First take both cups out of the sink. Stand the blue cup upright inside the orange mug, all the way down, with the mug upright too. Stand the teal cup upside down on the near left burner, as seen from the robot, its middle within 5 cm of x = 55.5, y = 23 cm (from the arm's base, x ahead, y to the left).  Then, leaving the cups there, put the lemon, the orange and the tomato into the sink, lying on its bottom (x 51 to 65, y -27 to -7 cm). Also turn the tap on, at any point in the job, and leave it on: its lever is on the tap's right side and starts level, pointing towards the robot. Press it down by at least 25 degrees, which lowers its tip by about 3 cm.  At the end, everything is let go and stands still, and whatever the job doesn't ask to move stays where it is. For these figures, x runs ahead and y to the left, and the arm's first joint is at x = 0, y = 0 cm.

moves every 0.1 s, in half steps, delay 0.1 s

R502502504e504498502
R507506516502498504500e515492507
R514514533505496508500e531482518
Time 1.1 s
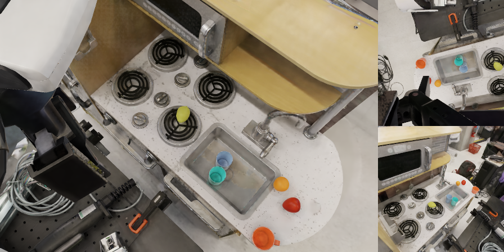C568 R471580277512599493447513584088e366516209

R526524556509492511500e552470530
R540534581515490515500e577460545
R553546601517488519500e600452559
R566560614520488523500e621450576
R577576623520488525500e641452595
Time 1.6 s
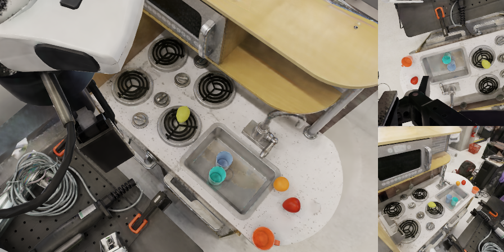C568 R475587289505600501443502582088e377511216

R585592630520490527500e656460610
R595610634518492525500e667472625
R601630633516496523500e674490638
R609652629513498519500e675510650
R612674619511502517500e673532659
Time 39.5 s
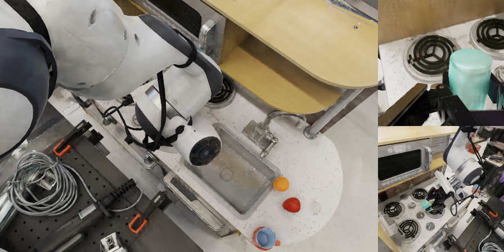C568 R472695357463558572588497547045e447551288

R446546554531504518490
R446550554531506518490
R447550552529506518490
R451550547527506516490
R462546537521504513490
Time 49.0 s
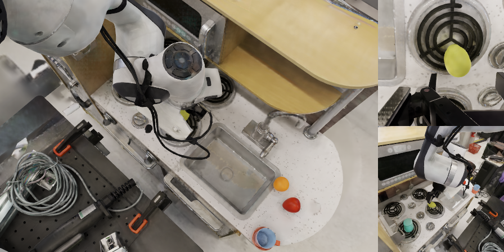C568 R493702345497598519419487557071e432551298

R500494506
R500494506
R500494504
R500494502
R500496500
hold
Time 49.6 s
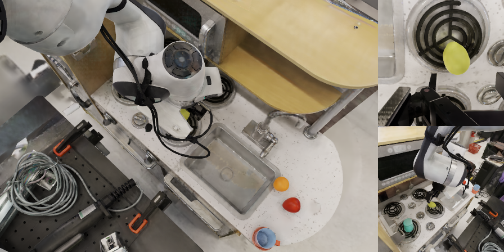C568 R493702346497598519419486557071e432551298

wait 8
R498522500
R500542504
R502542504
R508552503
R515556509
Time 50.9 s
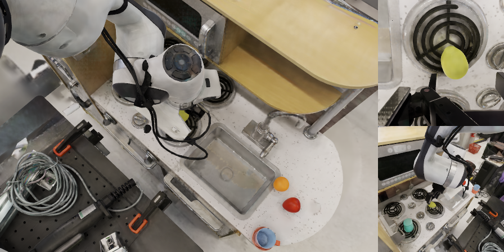C568 R492704346495598519419485557071e433552298

R517550511
R519550511
R519546511
R517544509
R517540509
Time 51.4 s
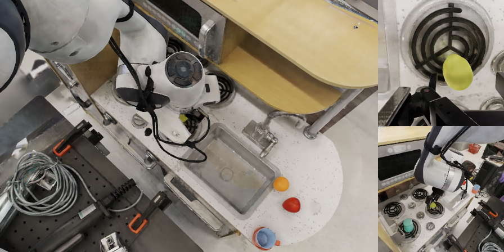C568 R492710346495598519420484557071e435556299

R515540507
R515536507
R514534505
R512534503
R514528503
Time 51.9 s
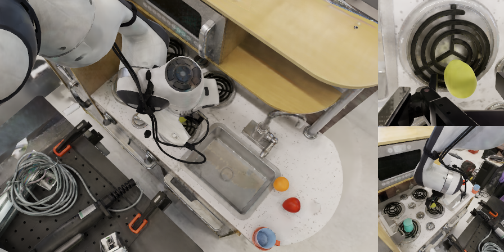C568 R491713346495598519420484557071e436559300

R514524505
R514520505
R515518507
R515518507
R514518505
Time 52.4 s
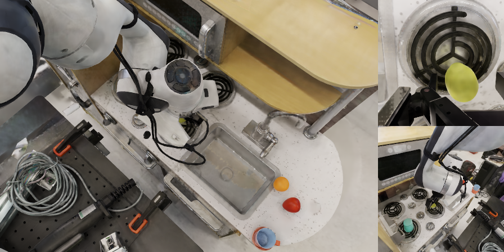C568 R491714345495598519419485557071e436560300

R512518505
R508514503
R506508502
R502502502
hold
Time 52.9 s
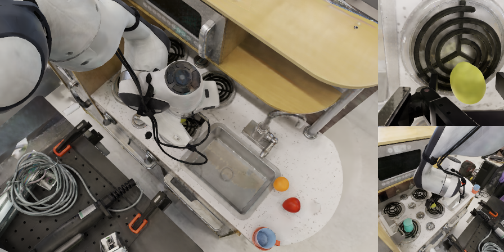C568 R493717346497598519419486557071e437563301

R500496500
R498496500
R498496498
R498496498
R498496498
R498496498
R498496498
R498496498
R498496498500500500460
R498496498500500500460
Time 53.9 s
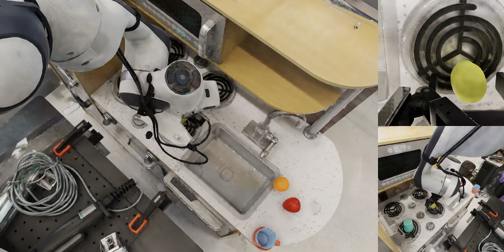C568 R493717346497598519419486557067e437563301

R498496498500500500460
R494498498500500502460
R492500497498500502460
R492502497498500502462
R492502497498500502465
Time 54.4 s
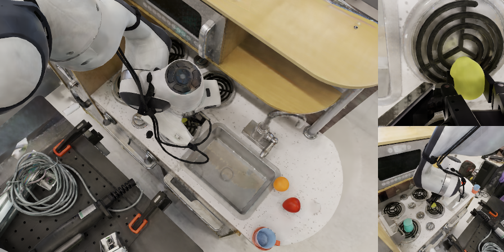C568 R494716346498598520419487557036e437562301

R492502497498500502465
R492502497498500502465
R492502497
R492502497
R494502496
R496502498
R502468494498504502490
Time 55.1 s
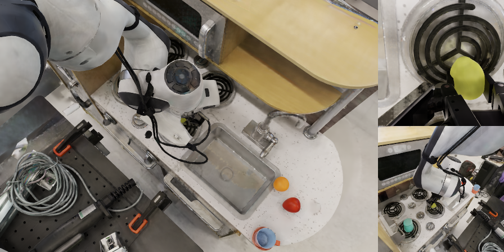C568 R493716346497598519419486557036e436561301

R507432489498508502490
R522434476498524504490
R536440467498536504490
R545464457498546506490
R551486448496552506490
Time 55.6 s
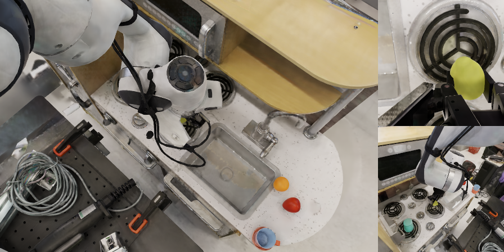C568 R495710342496598518428485567036e435557300

R555498448496556506490
R557504452498558506490
R561508456498560506490
R563512456498560506490
R565516455498560506490
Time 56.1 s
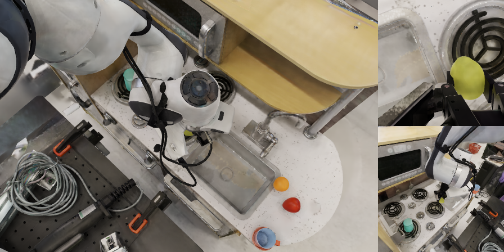C568 R502710330496599516456484588036e437557298

R567518457498558504490
R570520461498558504490
R572522465498558504490
R570534473500554504490
R569548477500548502490
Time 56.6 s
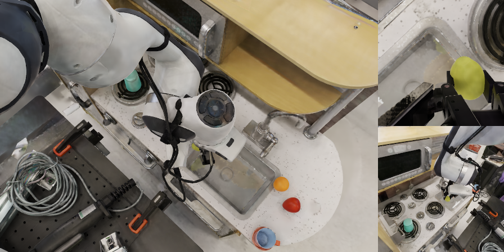C568 R509712320496599513491486599036e440560298

R563572486500538500490
R556586492500530500490
R548582503502522498490
R543578511502514496490
R539570519504510496490
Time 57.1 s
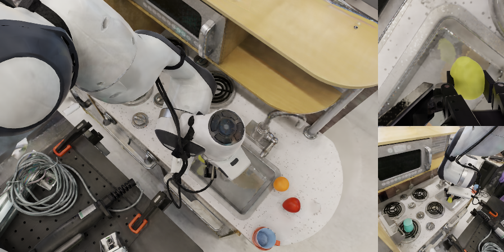C568 R512723314495599512508489599036e444569298

R538562521504506496490
R538554521506506494490
R535546520506504494490
R535540520506504494490
R537534517506504494490
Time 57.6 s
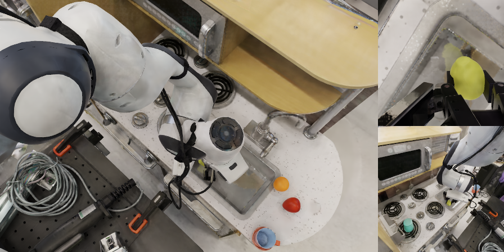C568 R513731314494599512510489599036e446576299

R535532518506504494490
R535532516503504492490
R533532516503504492490
R533526516503504492490
R533522516503504492490
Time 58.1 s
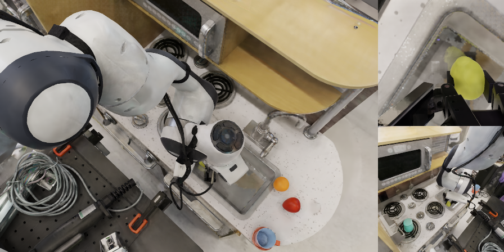C568 R513735315494599512510489599036e447579298

R533516516503504492490
R533512516503504492490
R533512514503504492490
R533512514503504492490
R529512510504504494490
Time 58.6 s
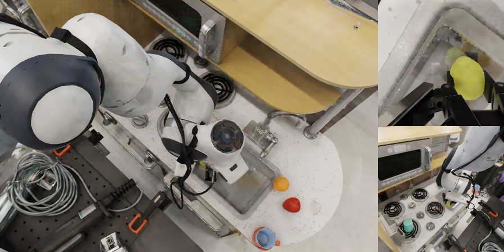C568 R515736316496599513510488599036e447581298

R519510507504504496490
R510506503
R504502502
hold
R496502500
